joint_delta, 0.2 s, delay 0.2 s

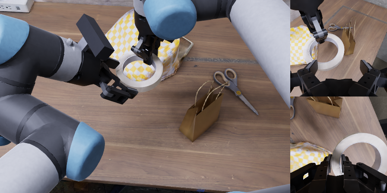R joints -165 -74 84 -99 -90 135, 546 37 273, 0 0 -100, -87 50 0, 19. L joints -206 -106 127 -147 -111 25, 439 91 314, 34 -56 -75, -84 -54 2, 85. Camera 54 16 847, 54 4 -84, 7 -100 0

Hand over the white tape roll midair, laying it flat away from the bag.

R500500500500500500481 L499514511443475512500
